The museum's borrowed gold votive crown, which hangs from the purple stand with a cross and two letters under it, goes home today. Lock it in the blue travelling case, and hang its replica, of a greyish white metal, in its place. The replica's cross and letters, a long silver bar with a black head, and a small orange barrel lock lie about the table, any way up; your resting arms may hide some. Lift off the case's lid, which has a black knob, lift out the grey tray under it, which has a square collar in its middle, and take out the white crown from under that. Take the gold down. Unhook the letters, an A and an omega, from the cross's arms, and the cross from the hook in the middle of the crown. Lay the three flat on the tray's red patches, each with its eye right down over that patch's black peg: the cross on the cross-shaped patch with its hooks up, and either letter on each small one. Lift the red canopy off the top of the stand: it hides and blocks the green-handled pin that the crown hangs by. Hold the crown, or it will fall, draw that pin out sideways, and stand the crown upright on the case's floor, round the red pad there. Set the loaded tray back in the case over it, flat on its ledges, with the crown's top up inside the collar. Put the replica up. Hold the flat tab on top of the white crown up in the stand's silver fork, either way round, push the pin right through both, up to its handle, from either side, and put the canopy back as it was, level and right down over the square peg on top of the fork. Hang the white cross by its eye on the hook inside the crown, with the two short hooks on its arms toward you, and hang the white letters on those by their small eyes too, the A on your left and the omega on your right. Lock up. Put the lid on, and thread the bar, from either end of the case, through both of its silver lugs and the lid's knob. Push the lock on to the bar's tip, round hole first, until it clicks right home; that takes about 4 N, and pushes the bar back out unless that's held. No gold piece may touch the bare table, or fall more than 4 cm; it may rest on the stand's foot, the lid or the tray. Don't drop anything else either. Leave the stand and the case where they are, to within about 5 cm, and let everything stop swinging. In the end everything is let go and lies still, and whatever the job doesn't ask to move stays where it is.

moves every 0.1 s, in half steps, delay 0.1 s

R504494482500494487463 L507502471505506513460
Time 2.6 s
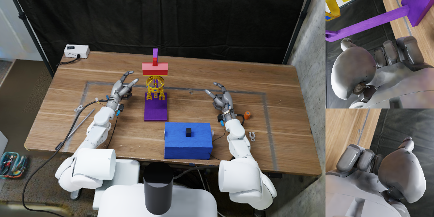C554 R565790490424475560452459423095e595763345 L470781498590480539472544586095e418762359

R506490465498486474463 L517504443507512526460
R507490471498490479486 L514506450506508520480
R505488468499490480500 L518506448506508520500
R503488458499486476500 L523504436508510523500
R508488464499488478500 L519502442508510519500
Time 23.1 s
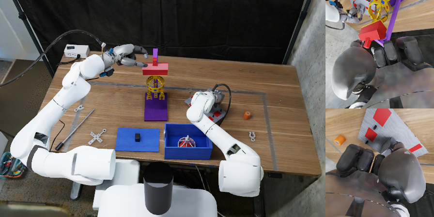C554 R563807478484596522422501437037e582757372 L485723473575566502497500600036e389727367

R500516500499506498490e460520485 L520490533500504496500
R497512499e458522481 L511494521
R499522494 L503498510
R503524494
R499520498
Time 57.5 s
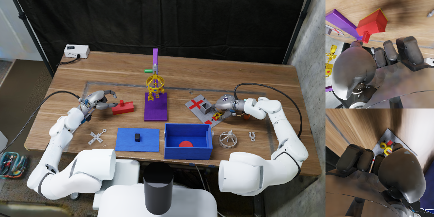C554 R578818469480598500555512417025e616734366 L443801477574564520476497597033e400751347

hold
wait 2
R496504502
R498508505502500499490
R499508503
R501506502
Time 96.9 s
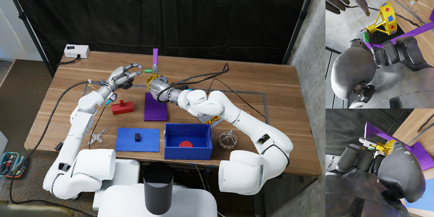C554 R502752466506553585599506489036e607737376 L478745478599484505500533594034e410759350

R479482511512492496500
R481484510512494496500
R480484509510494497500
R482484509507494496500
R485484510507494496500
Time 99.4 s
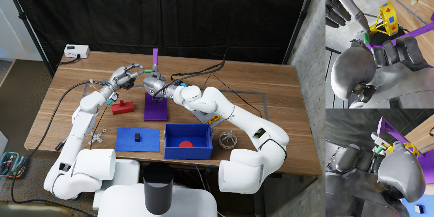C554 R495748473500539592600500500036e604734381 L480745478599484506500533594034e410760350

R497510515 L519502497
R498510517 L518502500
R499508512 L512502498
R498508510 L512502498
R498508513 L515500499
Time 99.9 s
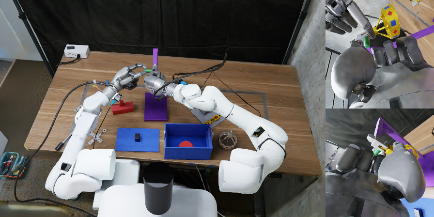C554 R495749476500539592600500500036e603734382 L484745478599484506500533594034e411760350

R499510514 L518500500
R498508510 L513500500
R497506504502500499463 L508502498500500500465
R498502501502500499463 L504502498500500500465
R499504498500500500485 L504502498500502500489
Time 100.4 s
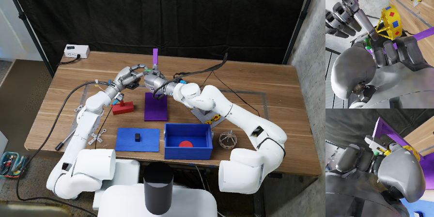C554 R495750479500538592600500500018e603734382 L486744478599484506500533594014e412761351

R499504498497500499485 L504502498500502500489
R499504498497500499485 L504504498500500500489
L504502498
L504502498
L504502498
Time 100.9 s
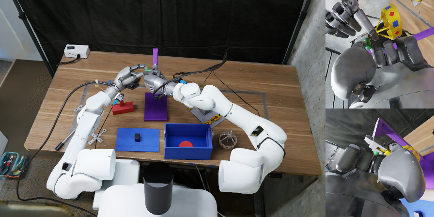C554 R495750478500539592600500500018e603734383 L486744478598484506500533594014e412761351

L504502498
L504502498
L504502498
L504502498
hold
L496502497
L490502498
L483502498
L477502499
L470502500
L469502501
R503504501 L470502503
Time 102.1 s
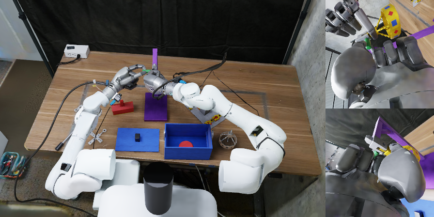C554 R495750478500539592600500500018e602734383 L483744477599484505501533594014e411760350

L479502502
L481502503
R497494499 L481500503
R498494501 L477500503
R498494501 L477500503
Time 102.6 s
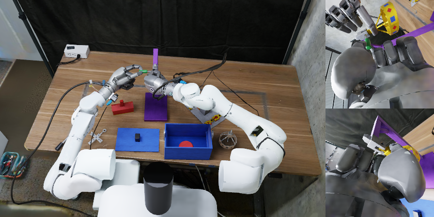C554 R495751478500540592600499500018e602734383 L479745477599484505501533594014e410760350

R497494499 L481500503
R497494499 L488500502
R498496501 L492500502
R498496501 L492500502
R497496499 L492500502
L492498502
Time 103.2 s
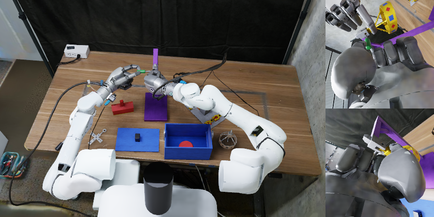C554 R495751478500540592600499500018e602734383 L477745477599484505500533594014e409759349

L496500502
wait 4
R500502500
R502504499
R502514499
R502524499
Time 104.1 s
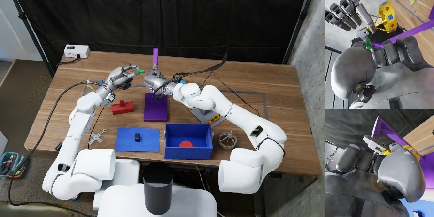C554 R495751479500539592600500500018e603734382 L476745478599484506500533594014e409759349

R504544498
R504562498
R507586492497502499490
R511596492497506499490
R518576495496506497490
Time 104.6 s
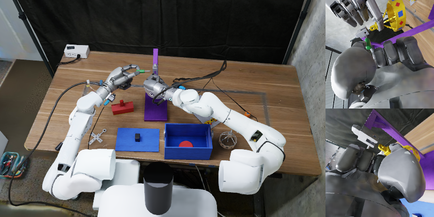C554 R494759478499537593600502500018e602738379 L476745478599484506500533594014e409759349

R514574504496506497490
R511576512499506498490
R510594510497508499490
R506596508496506500490
R505596509496506497490
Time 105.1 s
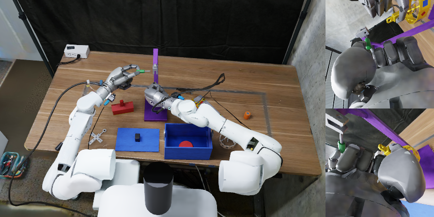C554 R495775480502536593600503496018e600744375 L476745477599484506500533594014e409759349

R508594511496506497490
R509566504
R511558503
R507552505
R509560504
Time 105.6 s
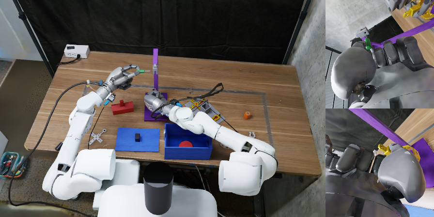C554 R494789482504537593600504494018e595749373 L476745477599484506500533594014e409759349

R510554502
R510538502
R510534502
R510532502
R511534499
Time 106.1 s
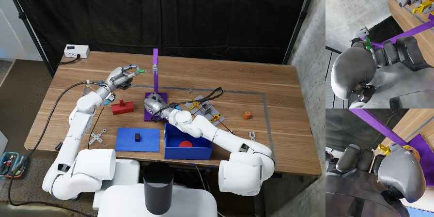C554 R494796482504537593600503494018e593751373 L476745478599484506500533594014e409759349

R508532498
R509526500
R509526500
R511528499
R510526497
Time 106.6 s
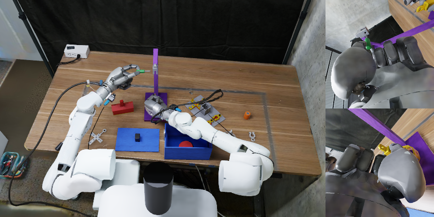C554 R494799482504537593600503494018e592752372 L476745478599484506500533594014e409759349

R511520499
R509514500
R507514501
R509514500
R510514502
R509512500
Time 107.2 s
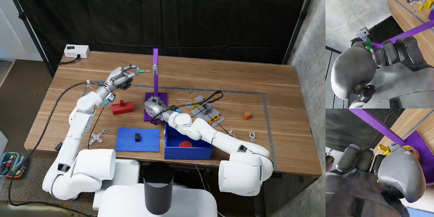C554 R494801482504538593600503494018e591753372 L476745478599484506500533594013e409759349

R507508501
R504504500
R503502501
R503502501
R503502501
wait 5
R502502499500502500520
R502502499500502500520
R499502498500500500514
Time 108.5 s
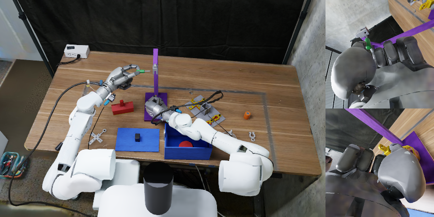C554 R495802482506538592600502493024e591753372 L476745478599484506500533594013e409759349

R496496500
R496496500
R497496499
hold
R497498499485500501500
R497498499471500502500
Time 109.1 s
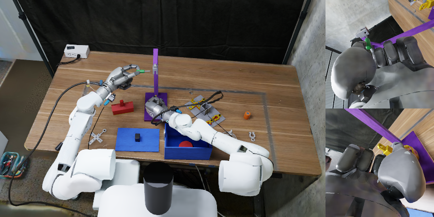C554 R495803481506540591600502493032e591752373 L476745478599484506500533594013e409759349

R498484508468500503500
R499480512468502503500
R496482509468502503500
R498484508468500503500
R501488511467500502500
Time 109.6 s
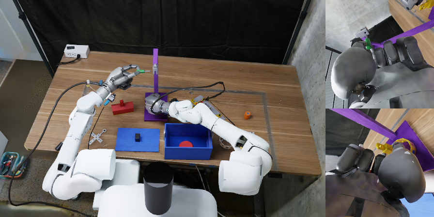C554 R495804480505566575600501492032e590747380 L476745478599484506500533594013e409759349

R505488513467502502500
R500488513467502502500
R502490512467502502500
R502490512467502502500
R504490512467502502500
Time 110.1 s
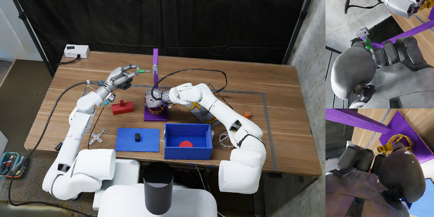C554 R495804481504586550600500491032e583739390 L476745478599484506500533594013e409759349

R503490510480502501500
R503492510
R501498502500500500467
R497500499500500500467
R497500499500500500485
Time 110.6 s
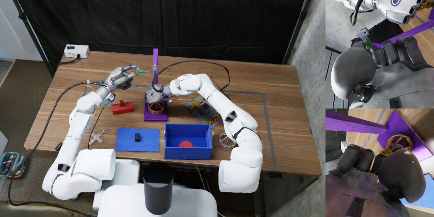C554 R495802482504592540600500490018e578733395 L476745478599484506500533594013e409759349

R499500498500500500485
R499500498500500500485
R499484498
R499470498
R499458503
R502454508
R502468508
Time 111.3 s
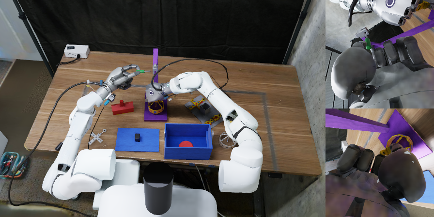C554 R495798481504592539600499490018e579733396 L476745478599484506500533594013e409759349

R501484506
R502494504
R502496504
R502496504
hold
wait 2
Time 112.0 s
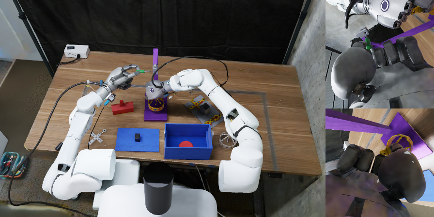C554 R495795482504592540600500490018e580732395 L476745478599484506500533594013e409759349

hold
R522474468500502500490
R544448438498506501490
R554436422499506503490
R551434421501506502490
R554438419501506502490e581500452
R554438419e586486452
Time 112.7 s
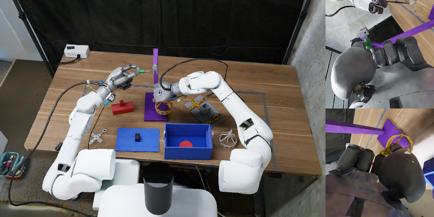C554 R506782466506592538599500485018e593736387 L476745478599484506500533594013e409759349

R551456430502504499490
R539470436
R536476440500504500490
R523486463
R524494460500504500490
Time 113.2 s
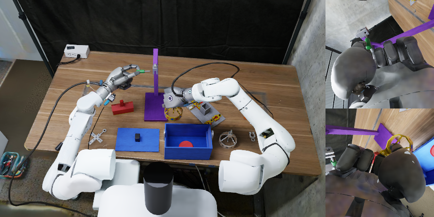C554 R518772451507592539598500481018e609734376 L476745478599484506500533594013e409759349

R532498445
R540498434500504500490
R525500457
R524504456498504501490
R532506445498506501490
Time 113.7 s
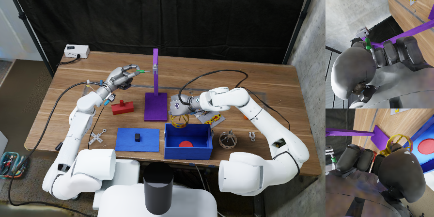C554 R525771439508592539598501478018e618732365 L476745478599484506500533594013e409759349

R537510433498506501490
R523508454
R523520458500504500490e528476447
R529530453500508500490e531470429
R527534452497506499490
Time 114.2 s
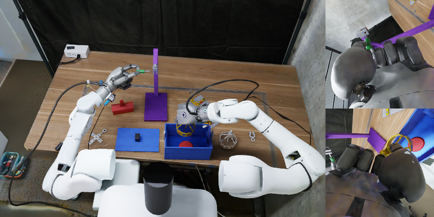C554 R532773428509592538596502473018e626728351 L476745478599484506500533594013e409759349

R512544471
R504556491
R501566493e483550480
R496570493e480554479
R496564493
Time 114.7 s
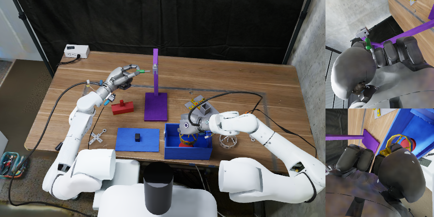C554 R535784424510592538596501472018e627729342 L476745478599484506500533594013e409759349

R499554494
R496544493
R497528495
R497522495
R498522496
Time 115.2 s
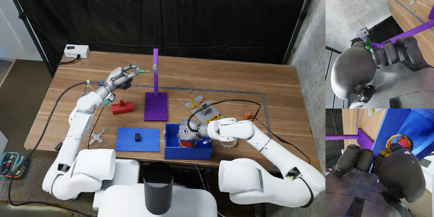C554 R535794424510592538596501472018e625735339 L476745478599484506500533594013e409759349

R497524495
R497522495
R498520496
R498520496
R498520496
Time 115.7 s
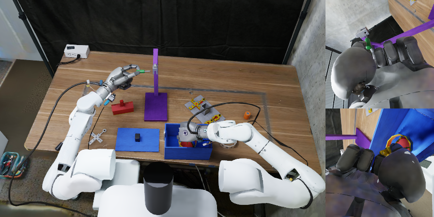C554 R535798424510592538596501472018e624736338 L476745478599484506500533594013e409759349

R498516496
R498510496
R496504497
R496504497
R498504496
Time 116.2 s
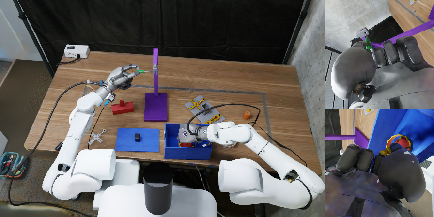C554 R535800424510592537596501472018e624737338 L476745478599484506500533594013e409759349

hold
hold
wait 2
R500510500
R500516500
R499520498496500502490
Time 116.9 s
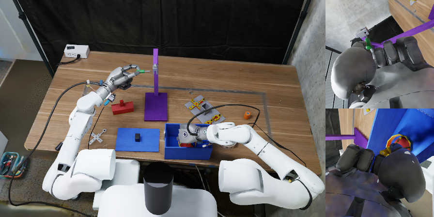C554 R535802424510592537596501472018e624738338 L476745478599484506500533594013e409759349

R497512499
R500510500
R498510501
R498508501
R499510498
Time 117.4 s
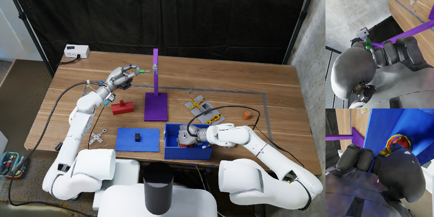C554 R535805424509593536596501471018e623739337 L476745478599484506500533594013e409759349

R499512498
R499510498
R496504497
R498502496
R501502497
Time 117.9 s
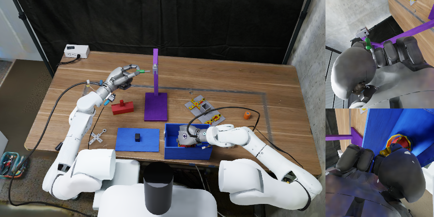C554 R535806424509593536596502471018e622739337 L476745478599484506500533594013e409759349

R501502497
R501502497
R499502498
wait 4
R501502497500500500519
R501502497500500500519
R501502497500500500515
R502498504
R502498504
R500498504
